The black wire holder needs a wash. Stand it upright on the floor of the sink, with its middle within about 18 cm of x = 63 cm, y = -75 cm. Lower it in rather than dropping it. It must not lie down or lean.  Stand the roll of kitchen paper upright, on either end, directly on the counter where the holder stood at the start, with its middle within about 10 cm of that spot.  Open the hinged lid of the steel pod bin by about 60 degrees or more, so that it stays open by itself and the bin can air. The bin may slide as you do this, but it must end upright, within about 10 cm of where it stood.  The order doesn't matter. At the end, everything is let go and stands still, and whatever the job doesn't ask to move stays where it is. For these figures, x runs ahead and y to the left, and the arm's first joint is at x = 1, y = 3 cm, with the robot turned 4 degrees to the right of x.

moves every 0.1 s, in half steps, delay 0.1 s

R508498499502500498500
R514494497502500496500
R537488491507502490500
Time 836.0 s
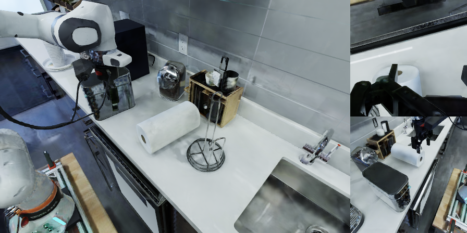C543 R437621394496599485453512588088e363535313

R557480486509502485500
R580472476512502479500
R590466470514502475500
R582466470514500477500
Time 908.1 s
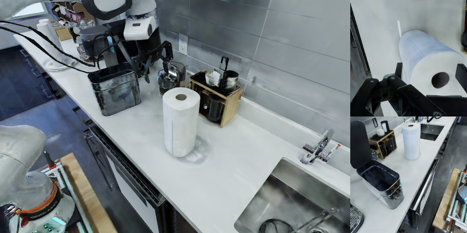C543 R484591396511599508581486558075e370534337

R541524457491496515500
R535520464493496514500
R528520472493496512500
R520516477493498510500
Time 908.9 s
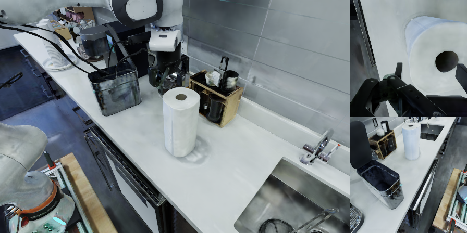C543 R494597387502600502581497558075e384533336

R501510490496498504500
R499512490
R497512492
R494508496
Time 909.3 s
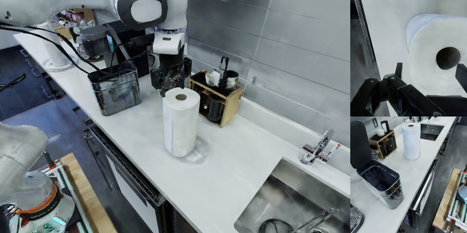C543 R495598386501600501581499558075e386533335

R494506498
R492502497
R492502497
R492502497
R492502499
R492502499
R492502499
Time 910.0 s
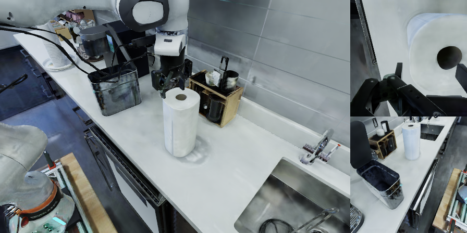C543 R496599385500600501581499558075e386533335

R492502499
R492502499
R494500500
R496500498
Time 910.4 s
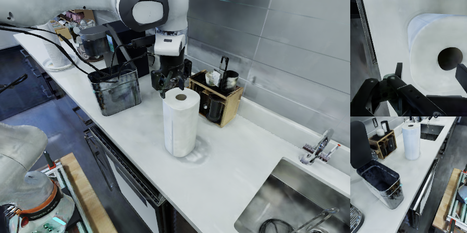C543 R495599386500600501581500559075e386533335

R496500498
hold
hold
hold
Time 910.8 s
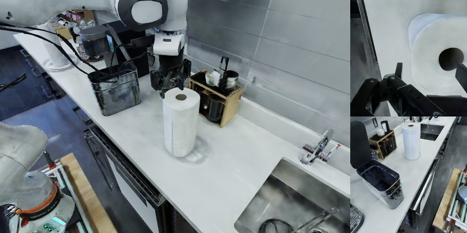C543 R495599385500600500581500559075e386533335

hold
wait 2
R502510500
R500522500
R498540502
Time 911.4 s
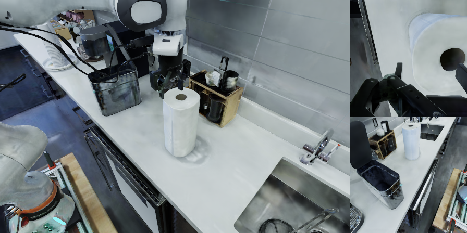C543 R494600385499600499581501559075e385533336

R500550502
R502546504
R502540506
R503534508
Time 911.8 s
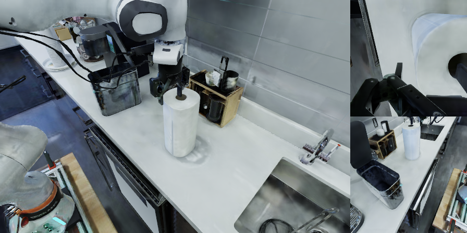C543 R493607384498600499581502559075e385533336

R505528508
R505526508
R505522508
R505520510
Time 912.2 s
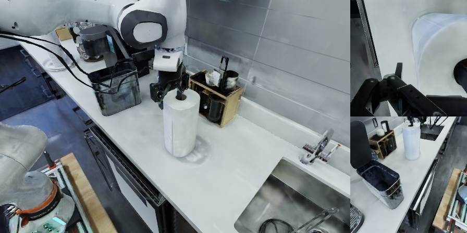C543 R493610384499600499581502559075e385533336

R505518510
R505520510
R505514510
R505510510502498498460
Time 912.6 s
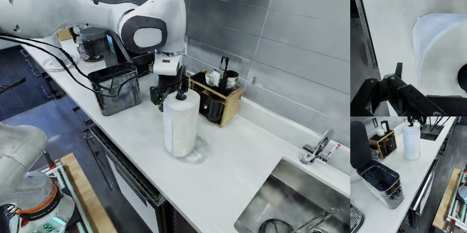C543 R493613384499600499581502559075e385533336

R505504512502498498460
R507502513502500496460
R507502513502500496460
R507502511502500498460
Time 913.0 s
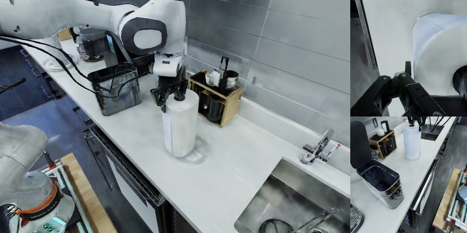C543 R493614384499600499581501559050e385533336

R503502508502500500460
R502504504502500500460
R502504504502500500460
R502504504502500500460
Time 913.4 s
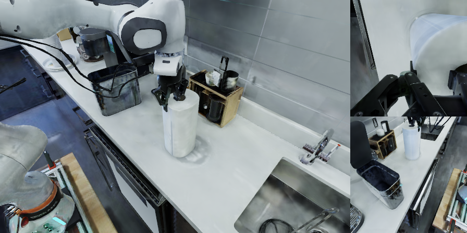C543 R494614385500600499580500560041e385533336

R502504504
R502504504
R502504504
R502504504
R500502504
R500502504
R500502504
R500502504
R500502504
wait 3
R500494502
R500486502
R510472497
R521456491
R546454477
R569454463
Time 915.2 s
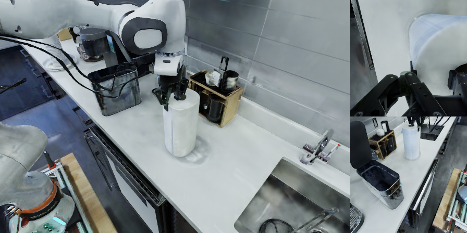C543 R495613385501600500580499559041e386533336

R567458457
R576466449
R582468446494500504490
R576468447494500504490
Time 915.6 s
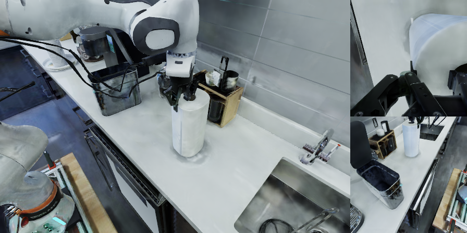C543 R504611382501600503581498559041e393533334

R578470447494500502490
R574472447494498502490
R566472450494498502490
R549470457494500502490
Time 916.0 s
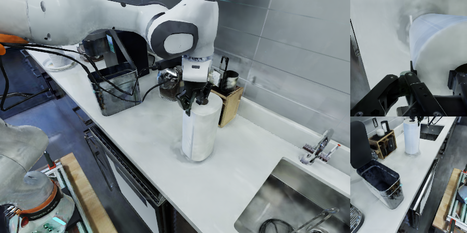C543 R515612377501600503581498559041e402535332

R539478463494500502490
R529482464492500501490
R524486466492500501490
R520484465492500501490
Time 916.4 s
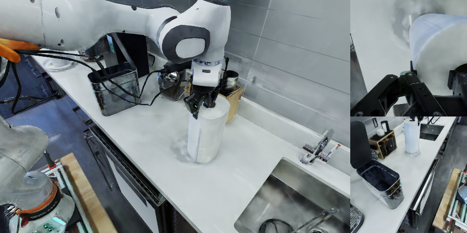C543 R520613375500600504581498559041e408536331

R514490467492500501490
R512496469492500501490
R510500469492500499490
R508504468492500499490
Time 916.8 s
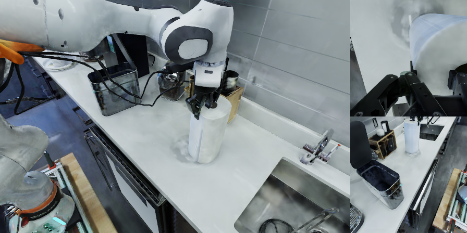C543 R521614375500600504581498559041e409537330

R508506468492500499490
R508508468490500499490
R508508468490500499490
R508508468490500499490
R508508468492500499490
R508506468492500499490
R508506468492500499490
R508506468492500499490
R508506468492500499490
R508506468492500499490
R504502494492500499534
R499498518492500499534
R499488518492500499534
R503474510492502499527
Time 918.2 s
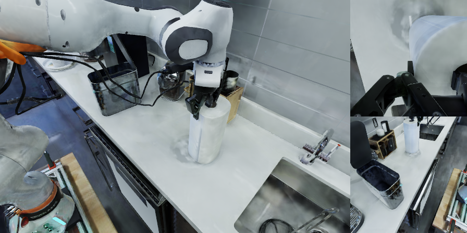C543 R521614377499600504580498560052e409537330

R506446494490504497518
R509426485490504497509
R505398480490506499508
R502378478490506501507
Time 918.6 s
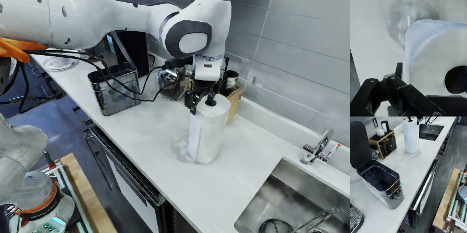C543 R521610380500600504579497561076e410537331

R500380478490506501511
R501390480492506501505
R501424480492506501505
R501454480492506503500
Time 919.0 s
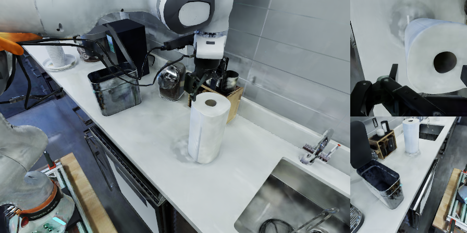C543 R521595380501600504579497562087e410537331

R502476478490506503500
R502484478490506503500
R500486478490508503500
R498482478490508501500
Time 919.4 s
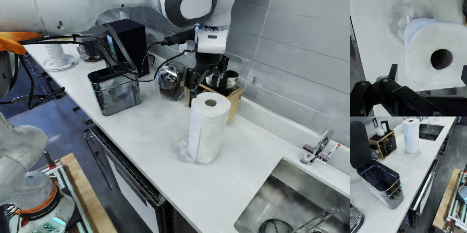C543 R522593379501600504579497562088e411537331

R497482484494506502500
R497488490
R498494494
hold
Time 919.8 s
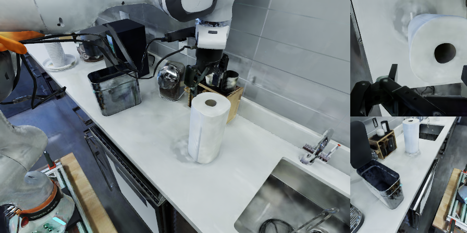C543 R521591377500600501580500559088e412538331

hold
hold
hold
hold
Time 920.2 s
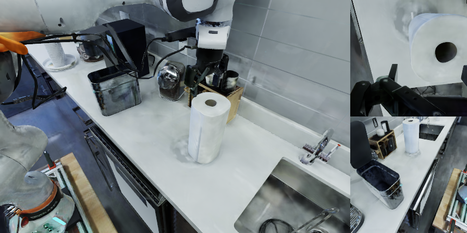C543 R521591377500600500581500559088e412538331

hold
hold
hold
hold
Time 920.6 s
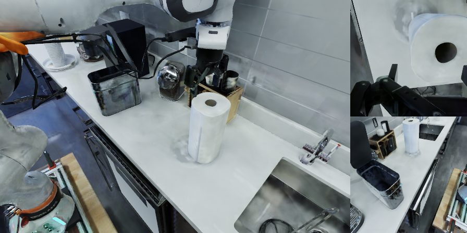C543 R521591377500600500581500559088e412538331

hold
hold
hold
hold
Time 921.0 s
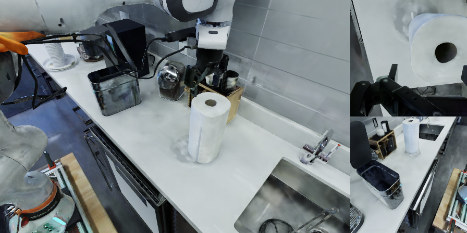C543 R521591377500600500581500559088e412538331

hold
hold
hold
hold
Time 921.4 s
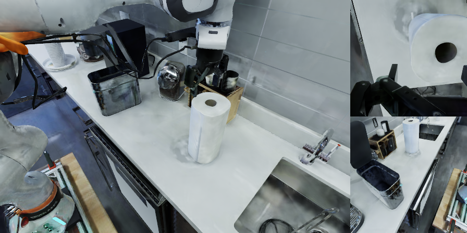C543 R521591377500600500581500559088e412538331

done
